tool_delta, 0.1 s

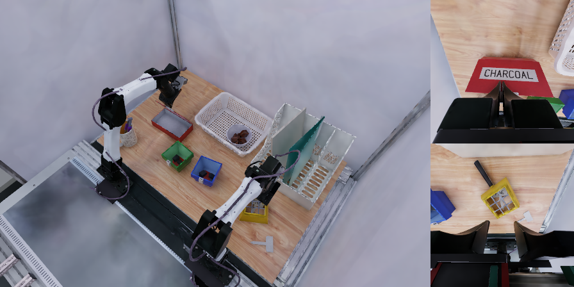R 172 1072 448, 21 94 26, 77 0 -63, 59. L -230 1093 953, 16 93 32, 82 5 -57, 0. Camera 1235, 0 84 55, 100 0 0

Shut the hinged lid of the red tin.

R500500500500500500501 L480513480493511500500
